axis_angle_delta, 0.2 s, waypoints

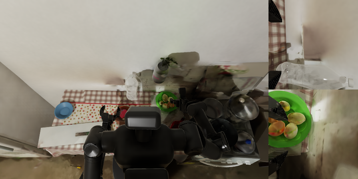R 437 -328 140, 60 1 -80, 4 -100 2, 72. L 375 220 178, 95 -14 -27, -14 -99 1, 105. Camera -155 39 1399, 49 -1 -87, -2 -100 -1

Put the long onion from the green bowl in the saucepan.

right position: 1.7 2.4 -1.8; rotation: -0.01 0.45 0.89 5.5; gripper: 7.2
